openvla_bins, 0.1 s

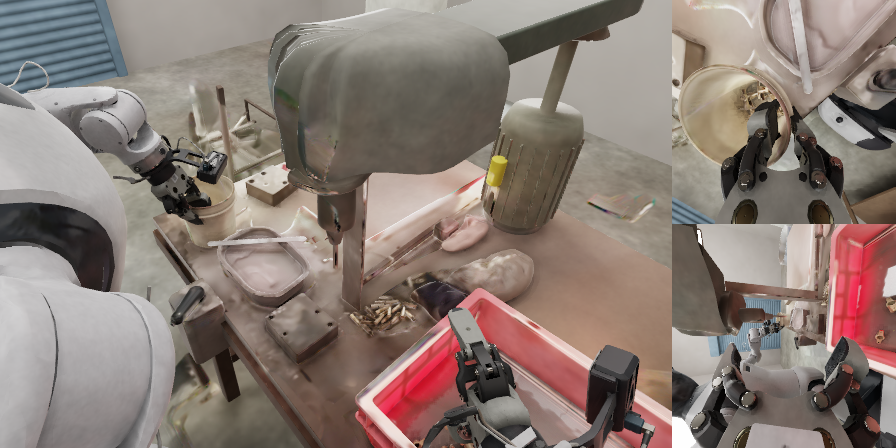R 130 139 474, -11 -42 90, 21 88 43, 121. L -285 -14 940, 42 68 60, -14 70 -70, 11. Camera 687, 0 -77 -64

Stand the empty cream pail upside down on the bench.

124 130 129 128 126 132 255 128 128 128 128 128 128 0
